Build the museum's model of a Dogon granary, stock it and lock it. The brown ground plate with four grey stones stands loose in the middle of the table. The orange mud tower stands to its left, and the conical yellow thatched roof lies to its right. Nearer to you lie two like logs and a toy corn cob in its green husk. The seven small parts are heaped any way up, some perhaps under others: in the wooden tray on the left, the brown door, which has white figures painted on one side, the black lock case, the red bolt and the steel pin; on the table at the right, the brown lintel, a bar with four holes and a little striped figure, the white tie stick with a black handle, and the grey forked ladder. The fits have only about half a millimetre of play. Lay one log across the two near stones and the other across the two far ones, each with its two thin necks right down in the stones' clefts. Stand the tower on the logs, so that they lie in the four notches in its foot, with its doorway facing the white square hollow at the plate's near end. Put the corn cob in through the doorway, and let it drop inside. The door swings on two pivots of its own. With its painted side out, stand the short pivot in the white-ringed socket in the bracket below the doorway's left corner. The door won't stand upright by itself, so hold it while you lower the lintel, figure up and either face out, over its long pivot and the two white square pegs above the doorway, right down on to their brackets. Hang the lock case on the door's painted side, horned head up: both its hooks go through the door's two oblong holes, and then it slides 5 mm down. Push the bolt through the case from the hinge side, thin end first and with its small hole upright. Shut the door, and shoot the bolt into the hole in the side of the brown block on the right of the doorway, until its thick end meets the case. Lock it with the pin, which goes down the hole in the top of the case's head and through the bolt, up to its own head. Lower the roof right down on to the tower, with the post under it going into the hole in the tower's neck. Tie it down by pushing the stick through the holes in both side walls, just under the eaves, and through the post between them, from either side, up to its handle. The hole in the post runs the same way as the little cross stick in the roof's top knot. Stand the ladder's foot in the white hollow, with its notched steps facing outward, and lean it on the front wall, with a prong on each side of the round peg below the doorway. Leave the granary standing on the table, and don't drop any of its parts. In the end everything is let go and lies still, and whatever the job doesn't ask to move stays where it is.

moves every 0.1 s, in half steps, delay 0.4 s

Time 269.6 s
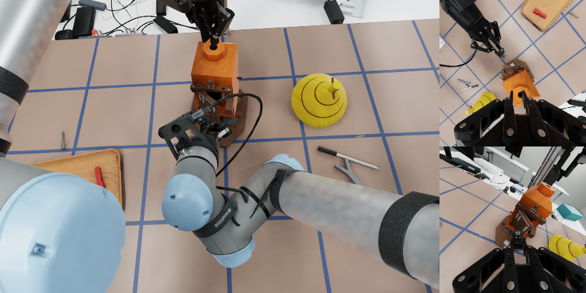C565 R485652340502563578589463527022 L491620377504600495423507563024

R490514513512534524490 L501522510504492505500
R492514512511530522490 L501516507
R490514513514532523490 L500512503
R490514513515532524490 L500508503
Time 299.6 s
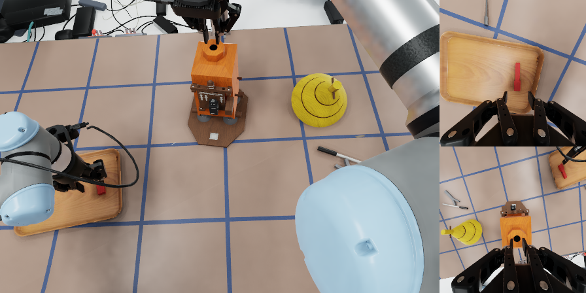C565 R491622380500600502402500519025 L404683312500600498594501534053

R501514504
R501514504497496500500
R501514504
R501512504
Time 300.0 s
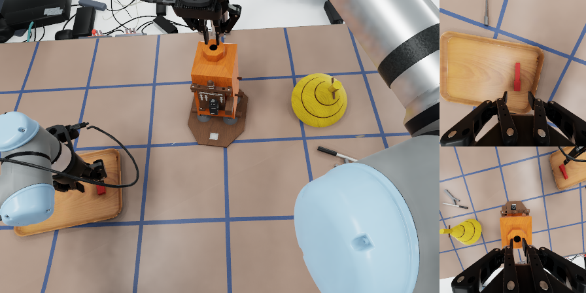C565 R491623380500600502402500518025 L404683312500600498594501534053

R500510503
R501508502
R501508502
R501508502
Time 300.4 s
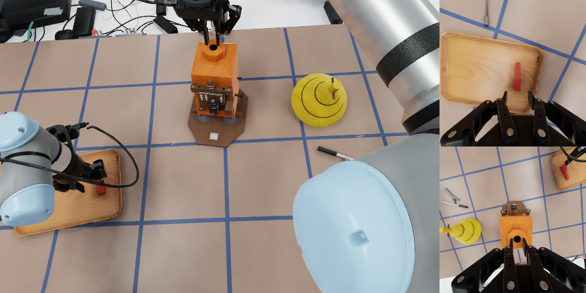C565 R491624381500600501401500517025 L404683312500600498594501534053

R501506502
R500506500
hold
hold
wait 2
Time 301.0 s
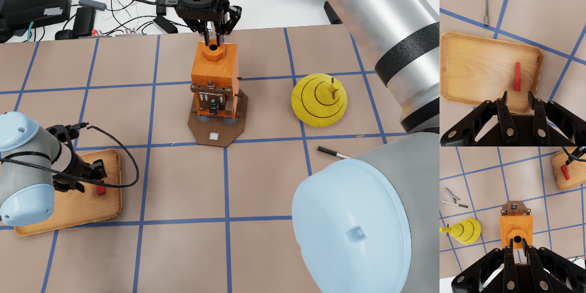C565 R491625381500600500401500516025 L404683312500600498594501534053

L500512500497502500484
L500524500497502500484
L498536501497502500484
L500542503
L501538502498502501495
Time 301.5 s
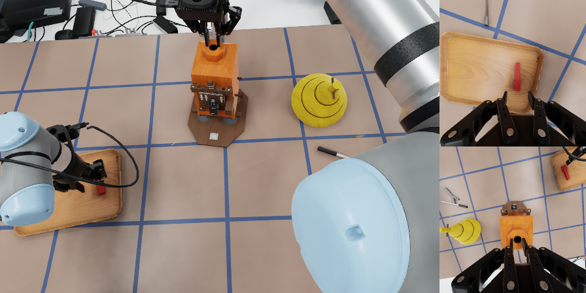C565 R491626381501600500401500516025 L404683312500600498594501534053

L502540499
L502542499
L502544499
L502536499
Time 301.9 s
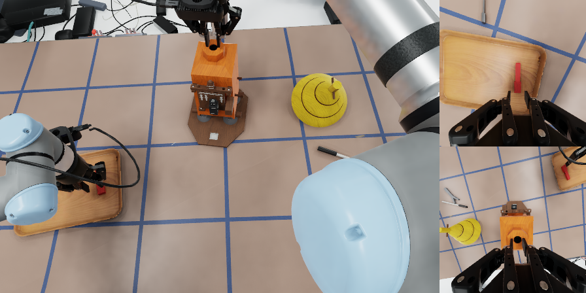C565 R491626381501600500401501516025 L403687312500600497594501534036

L500532497
L500530497
L500522497
L502516499
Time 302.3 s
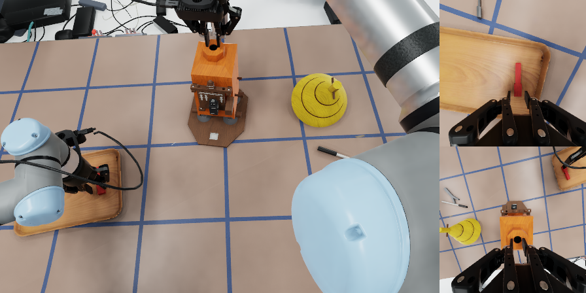C565 R491626381501600500401500516025 L404692312499600497594502533036

L502510499
L500504500
L500502500500500500464
L500502500500500500464
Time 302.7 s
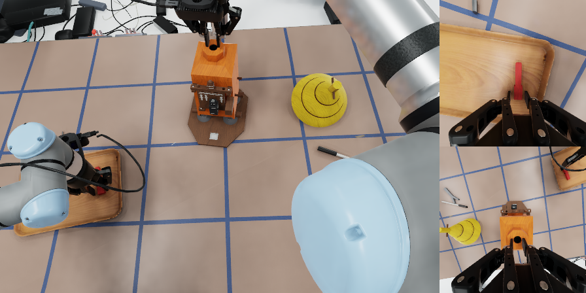C565 R491626381501600500401500516025 L404695312499600497594502533036

L500500500500500500464
hold
L502500499500500500476
L502500499500500500481
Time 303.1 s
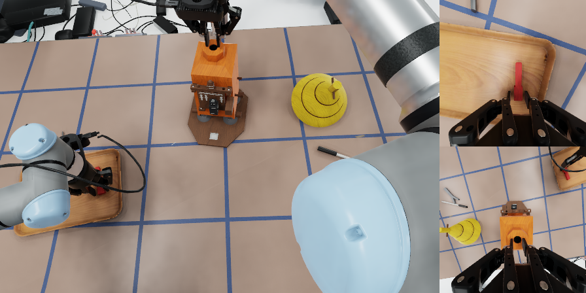C565 R491626381501600500401500516025 L404696312499600497594502533036

L502500499500500500481
L502500499500500500481
hold
hold
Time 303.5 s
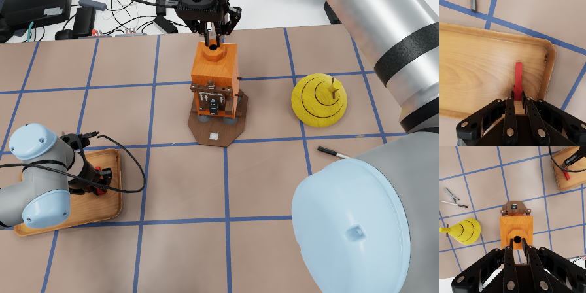C565 R491626381500600500401500516025 L404696312499600497594502533020

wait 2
L500474500
L500450500
L500426500
L498408504
L498424504
L498444504
L500466503
L500480503
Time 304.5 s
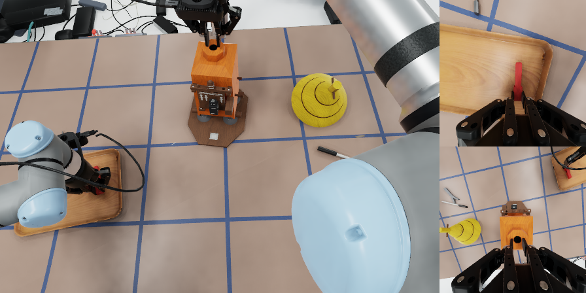C565 R491626381500600500401500516025 L404692312499600496594502533020

L500490503
L500494503
L500496503
hold
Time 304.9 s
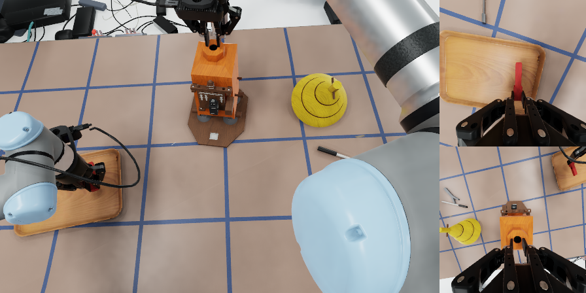C565 R491626381501600500401500516025 L404685312499600496594502533020

hold
hold
hold
hold
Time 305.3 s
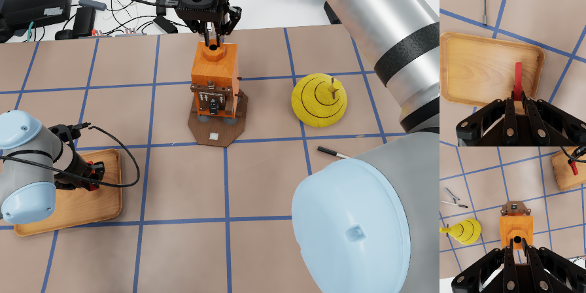C565 R491626381501600500401500516025 L404684312499600497594502533020

R500502500 L505508491499490490490
R500506500 L509514482496478480490
R500506500 L509516479496476480490
R500508500 L517518473495468473490
R499510498 L521518472496464467490
R499512498 L528516471495458463490
R499512498 L532514473494454458490
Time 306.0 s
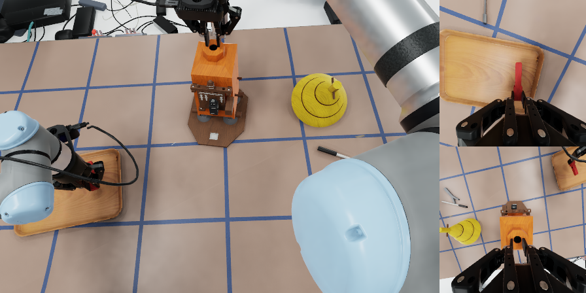C565 R491626381500600500401500516025 L404684312502600497593499536020

R499512498 L538508476494452455490
R499512498 L539504481494452455490
R499510498 L541498487496450454490
R499508498 L545494491496450454490
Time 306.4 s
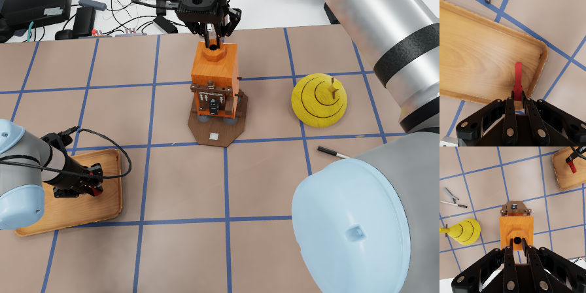C565 R491627381501600500401501516025 L407686309516599496586488549020

R499508498 L546488498496450454490
R499508498 L547482503494452453490
R499508498 L545478507496454454490
R499508498 L543474511494454455490
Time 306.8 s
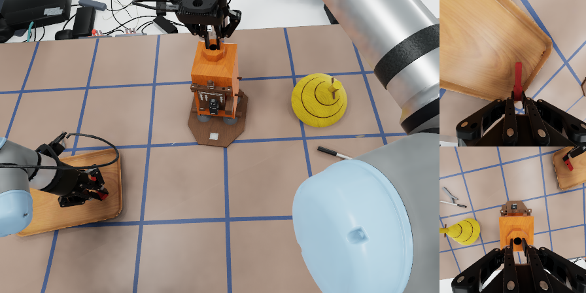C565 R491628381500600501401500516025 L411687307534594499571475565020

R499508498 L535478510496464464490
R499508498 L532476513495466465490
R499508498 L528474515495466465490
R499508498 L526474515496470470490
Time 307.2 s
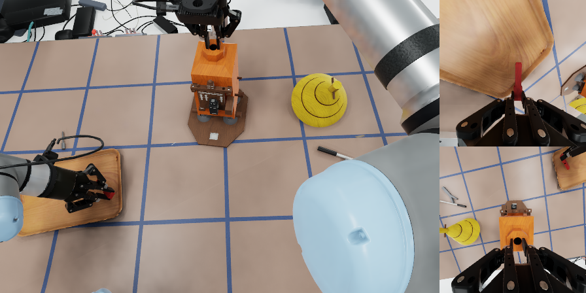C565 R491628381500600501401500516025 L417685307551586506551464578020

R499508498 L525472518496470467490
R499508498 L527470519496470467490
R499508498 L524470519497470469490
R499508498 L524468522496470467490
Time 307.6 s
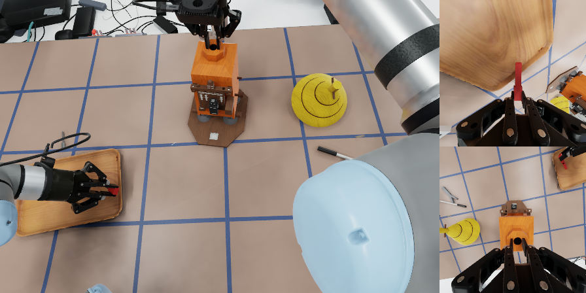C565 R491628381500600501401500516025 L421682309562577513532459585020

R499508498 L522466523496470467490
R499508498 L521464525496472467490
R499508498 L519462526496472467490
R499508498 L516462526496472467490
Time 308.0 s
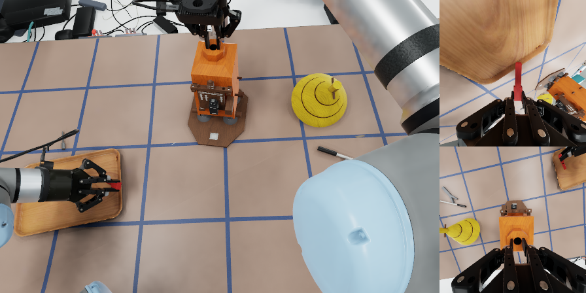C565 R491628381500600501401500516025 L424678311570569520516457589020

R499508498 L515460527496472467490
R499508498 L512468521495478473490
R499508498 L511468522495478473490
R499508498 L511468522495480473490
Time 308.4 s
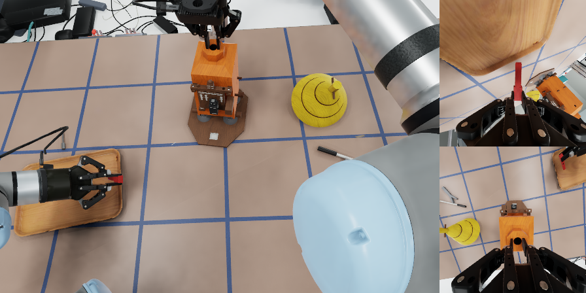C565 R491627381500600501401500516025 L426674314575559528499458591020

R499508498 L509466524496478470490
R499508498 L507470520497482474490
R499508498 L505468522497480474490
R499508498 L505468525495480473490
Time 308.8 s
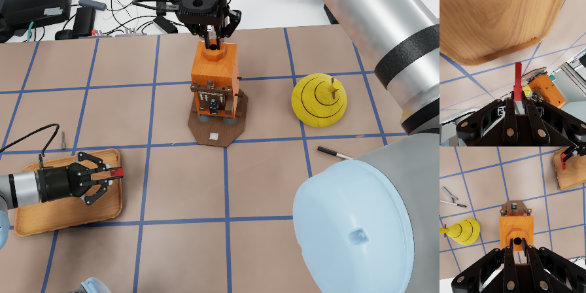C565 R491627381500600501401500516025 L428670317579550535485460590020

R499508498 L505464525496478470490
R499508498 L504468523495482473490
R499508498 L504468523495482473490
R499508498 L502466524495482473490
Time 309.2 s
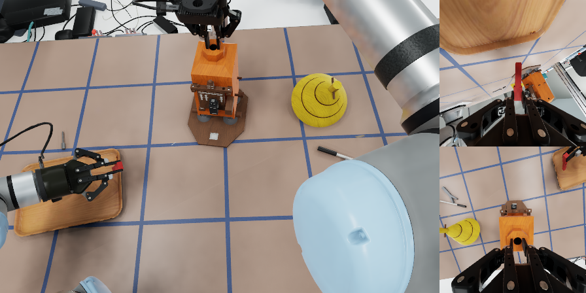C565 R491627381500600501401500516025 L429665320581542541474463589020

R499508498 L501464526494480471490
R499508498 L501468523495482473490
R499508498 L499466524494482471490
R499508498 L498466525494482471490
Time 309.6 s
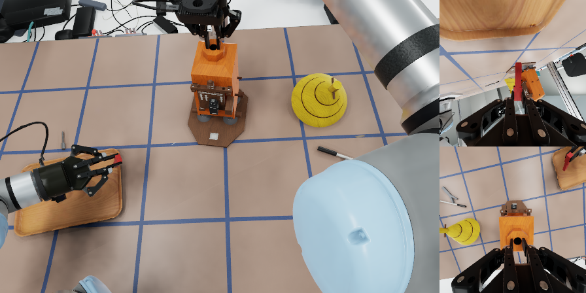C565 R491627381500600501401500516025 L429661323582533547463468587020

R499508498 L496464527494480468490
R499508498 L496468524495482473490
R499508498 L495468525494482471490
R499508498 L495466525496482470490
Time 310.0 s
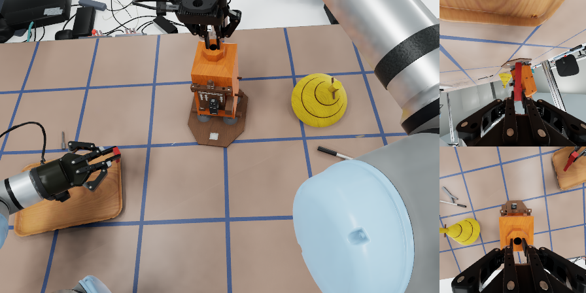C565 R491627381500600501401500516025 L429657326581525553453474584020

R499508498 L493464526494482468490
R499508498 L495468522494484471490
R499508498 L495468525494484471490
R499508498 L493468526494484468490
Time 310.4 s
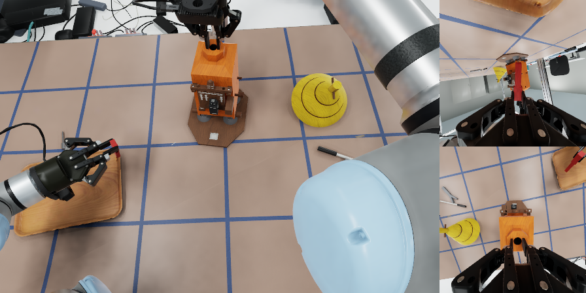C565 R491627381500600501401500516025 L429652329579517559444482581020

R499508498 L492466528493484467490
R499508498 L494472524494486471490
R499508498 L491472523493486470490
R499508498 L491472526494486468490
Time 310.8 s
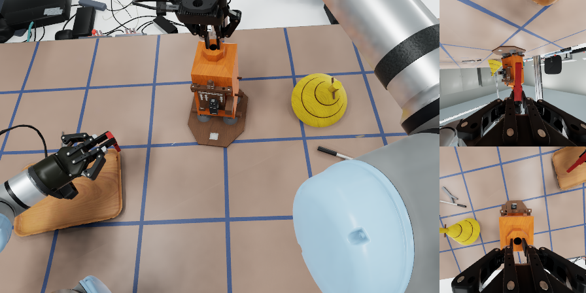C565 R491627381500600501401500516025 L428648333576508564437491577020

R499508498 L489470527492484465490
R499508498 L491474523494486471490
R499508498 L489474525493486470490
R499508498 L488474526491486468490
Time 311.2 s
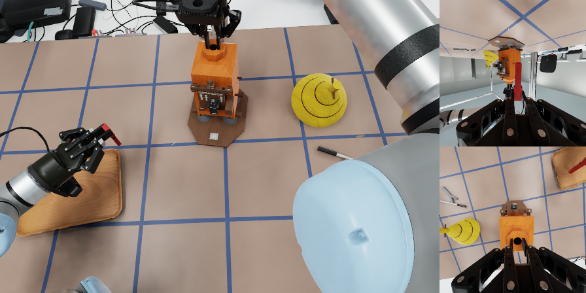C565 R491627381500600501401500516025 L427644336573500568432501573020

R499508498 L487472529492486465490
R499508498 L486472533491484461490
R499508498 L484472534490484456490
R499508498 L484476531491484461490
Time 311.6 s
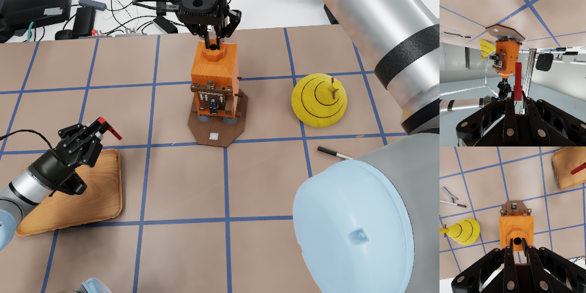C565 R491627381500600501401500516025 L426641339568493573428512569020

R499508498 L484478534488484458490
R499508498 L484480537487484453490
R499508498 L487484532488486461490
R499508498 L490488535487486456490
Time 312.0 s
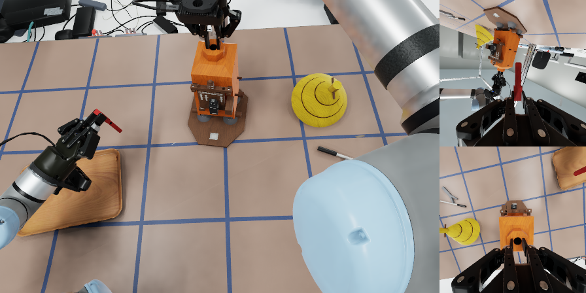C565 R491627381500600501401500516025 L424637343562485577427526563020

R499508498 L491490536486486452490
R499508498 L495496541482484447490
R499508498 L498500544481484443490
R499508498 L503508544480484441490
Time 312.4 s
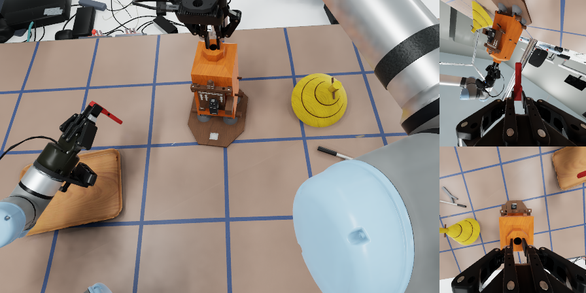C565 R491627381500600501401500516025 L423634347553479582429542557020

R499508498 L509514542477486441490
R499508498 L510516534481488453490
R499508498 L514520530481490459490
R499508498 L519524526482492460490
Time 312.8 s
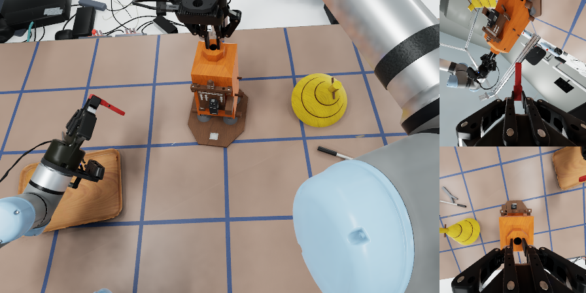C565 R491627381500600501401500516025 L422633351543474586436559550020

R499508498 L522528526482492463490
R499508498 L526530522483494464490
R499508498 L531532521483494467490
R499508498 L534532519483494470490
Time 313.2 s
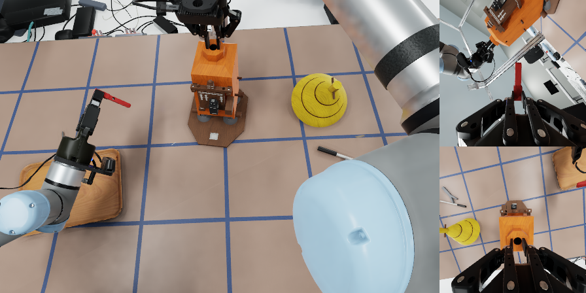C565 R491627381500600501401500516025 L423634356533473591448575541020

R499508498 L535534517483494470490
R499508498 L529528513486496477490
R499508498 L529528510488496479490
R499508498 L531528506487498482490
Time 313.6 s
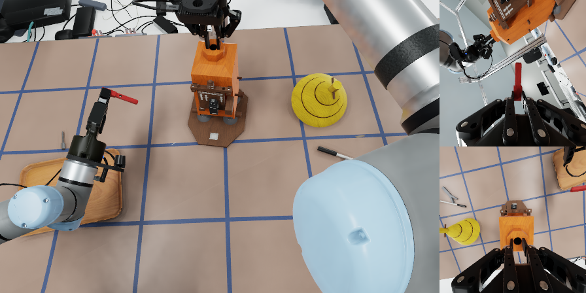C565 R491627381500600501401500516025 L426637359526475593459585534020

R499508498 L534530506486498480490
R499508498 L536532506486498480490
R499508498 L539532506486498480490
R499508498 L535530505487498482490
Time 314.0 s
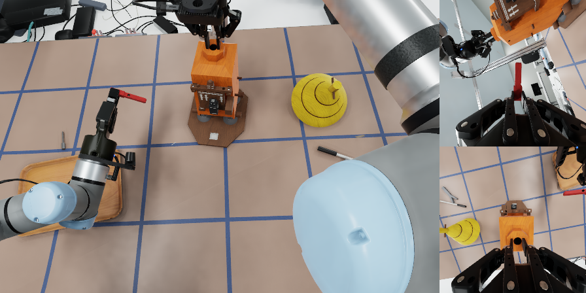C565 R491627381500600501401500516025 L430640360522478595468590528020

R499508498 L537530503487498485490
R499508498 L537530500487498485490
R499508498 L538530499488498486490
R499508498 L540530498488498486490
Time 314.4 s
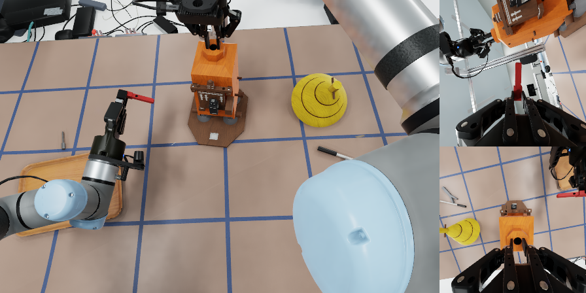C565 R491627381500600501401500516025 L434644361519481596475594523020

R499508498 L540530498488498486490
R499508498 L543530498488498486490
R499508498 L543532498487498487490
R499508498 L537528498488500489490
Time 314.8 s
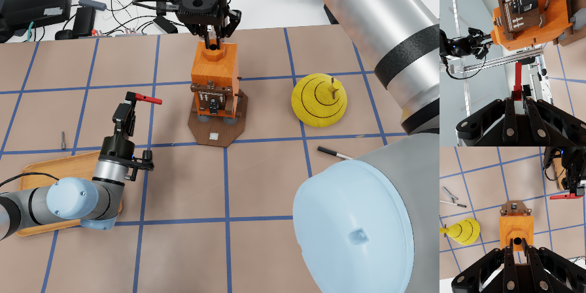C565 R491627381500600501401500516025 L438647361517485597481596519020

R499508498 L536528496489500491490
R499508498 L537526495489500491490
R499508498 L539526494489500491490
R499508498 L540528492489500491490
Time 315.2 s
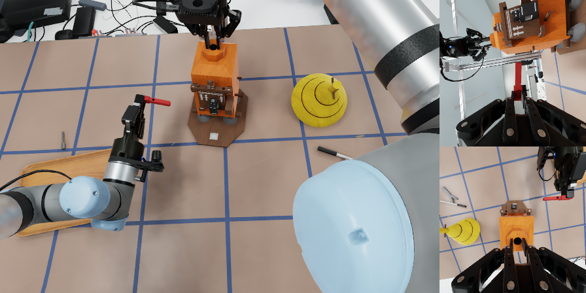C565 R491627381500600501401500516025 L443650361516488598487598514020

R499508498 L543528493489500491490
R499508498 L543528493491500492490
R499508498 L542528491491500492490
R499508498 L540526492491500492490
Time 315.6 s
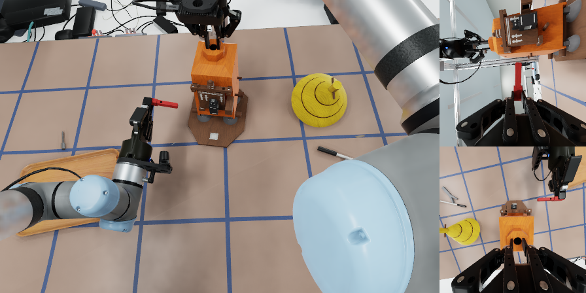C565 R491627381500600501401500516025 L448653361515491598491599510020

R499508498 L533522493492500494490
R499508498 L531518497493500495490
R499508498 L528516503495500497490
R499508498 L528514505
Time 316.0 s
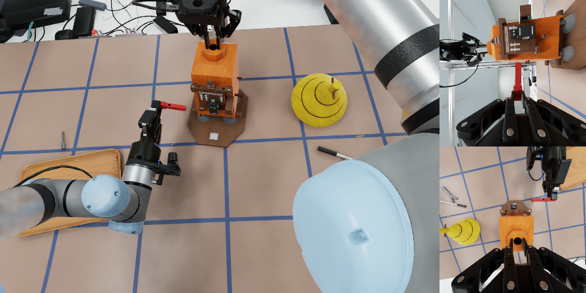C565 R491627381500600501401500516025 L453656360515495599494600506020

R499508498 L526514507496500498490
R499508498 L525512508
R499508498 L524512506496500498490
R499508498 L521512506
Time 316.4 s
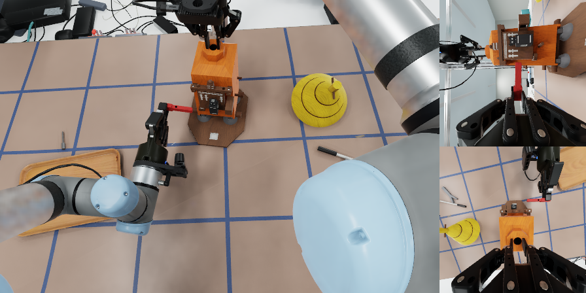C565 R491627381500600501401500516025 L457657359515497599497600504020

R499508498 L519510505
R499508498 L517510504497500497490
R499508498 L515510506
R499508498 L514508504
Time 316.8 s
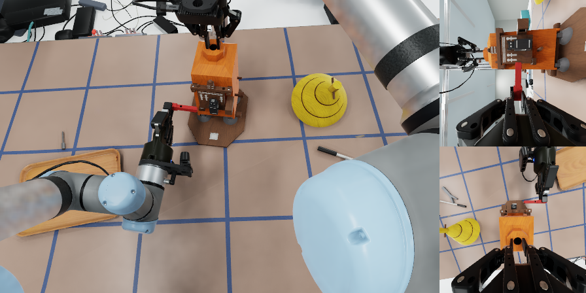C565 R491627381500600501401500516025 L460659360515498599497600503020

R499508498 L512508505
R499508498 L511508504497500500490
R499508498 L510508502
R499508498 L510508502
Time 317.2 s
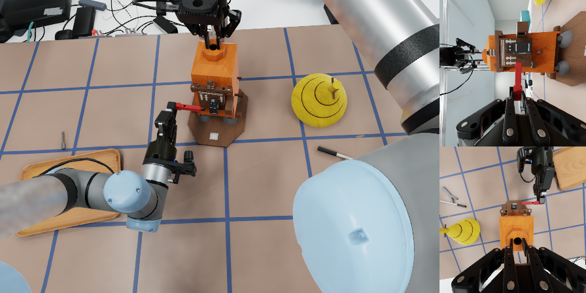C565 R491627381500600501401500516025 L462659361515498599498600502020

R499508498 L508506501
R499508498 L508506501
R499508498 L507506502497500500490
R499508498 L507506502
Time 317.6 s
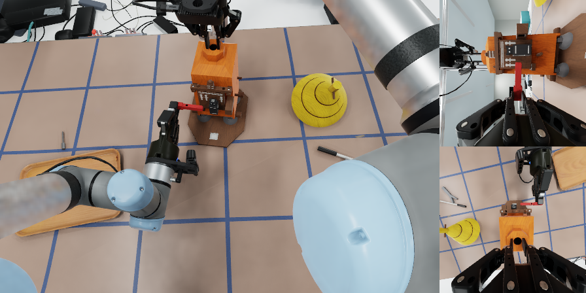C565 R491627381500600501401500516025 L463660362515499599499600501020

R499508498 L507508502
R499508498 L508508504
R499508498 L508508504
R499508498 L508506504499500498490
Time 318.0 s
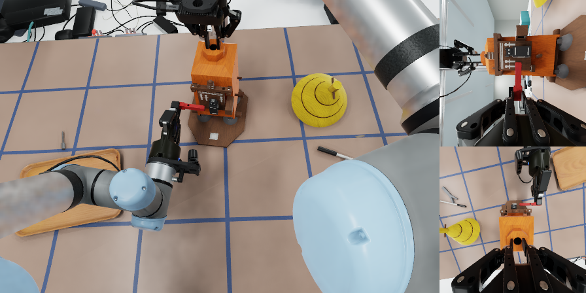C565 R491627381500600501401500516025 L464660362515499599499600501020

R499508498 L507506502
R499508498 L506506501
R499508498 L504506499
R499508498 L503506500
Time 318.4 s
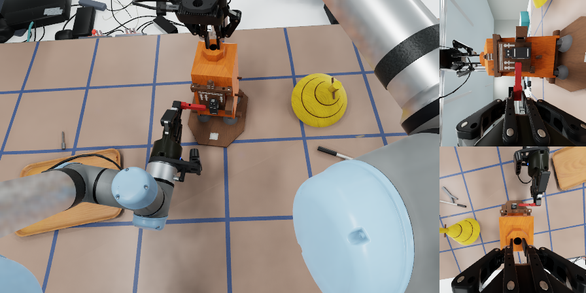C565 R491627381500600501401500516025 L465660362515500599499600500020

R499508498 L502504499
R499508498
R499508498
R499508498
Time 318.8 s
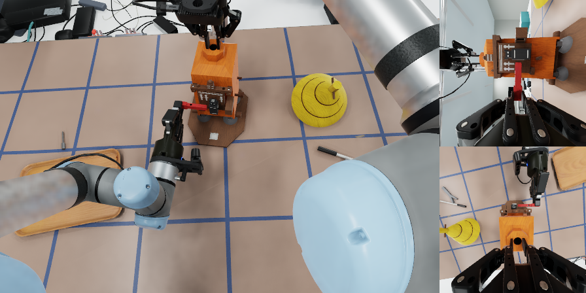C565 R491627381500600501401500516025 L466661362515500599499600500020

R499508498
R499510498
R499512498
R499514498
R499514498
R499514496
R499514496
R499514496
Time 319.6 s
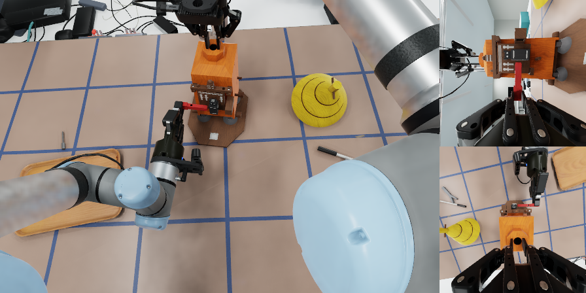C565 R491628381500600501401500516025 L466661362515500599500600500020

R499514496
R499514496
R499514496
R499514496
